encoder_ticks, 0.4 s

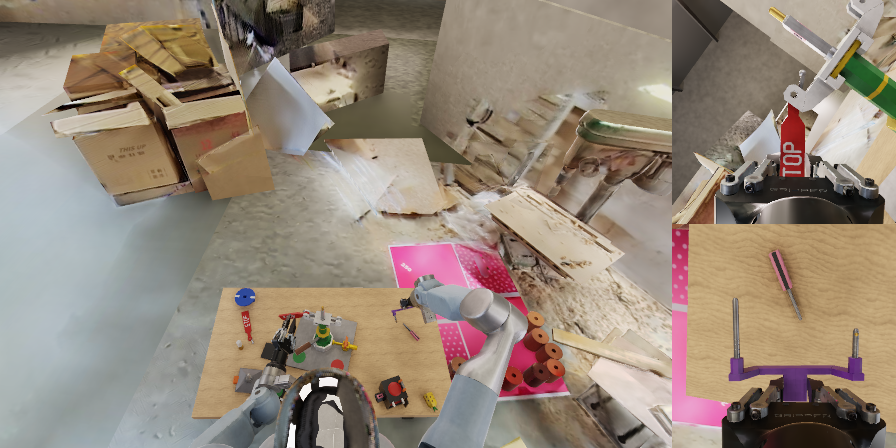R joints -135 -59 52 71 -48 19 2, 629 -321 428, 36 8 -93, -23 97 0, 26. L joints 62 -51 12 -105 22 15 -32, 514 128 541, 98 -21 0, -12 -55 -83, 27. Camera -59 1 1676, 68 -3 -74, -1 -100 2
511,1382,2644,2855,1504,2260,2076,26,2750,1466,2181,857,2294,2218,1682,27

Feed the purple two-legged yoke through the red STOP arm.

590,1428,2604,2999,1425,2212,2073,8,2750,1466,2181,857,2294,2218,1682,9
